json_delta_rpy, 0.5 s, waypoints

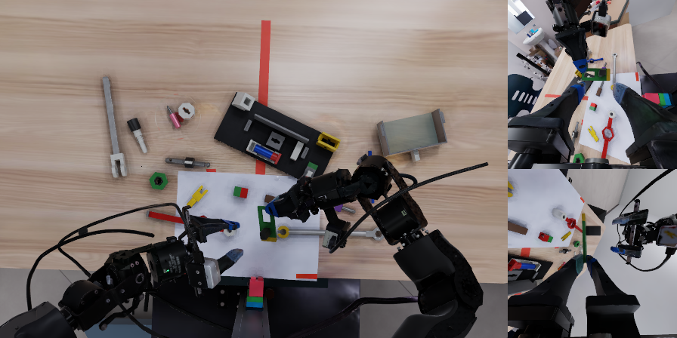R 225 -10 176, -29 81 -52, -41 38 83, 3. L 171 46 195, 30 -88 -37, -91 -15 -39, 45. Camera 222 20 1209, 7 0 -100, 4 -100 0

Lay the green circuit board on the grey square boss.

{"right": {"position": {"x": -0.2, "y": -0.1, "z": -0.1}, "grip": 0.00}, "left": {"position": {"x": 0.4, "y": -23.6, "z": -10.0}, "rotation": {"roll": 1.0, "pitch": 0.9, "yaw": 0.2}, "grip": 0.25}}
